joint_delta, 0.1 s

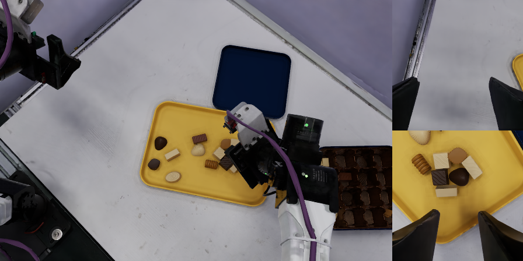R joints 31 131 117 -53 -27 -47, 416 5 90, 7 57 -82, 99 -11 1, 47. L joints 28 58 52 -27 14 9, 293 421 223, 84 17 -51, 20 -98 0, 86. Camera 247 -6 762, 19 20 -96, 68 -73 -2

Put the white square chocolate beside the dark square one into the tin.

R517504496493483481501 L500500500500500500501
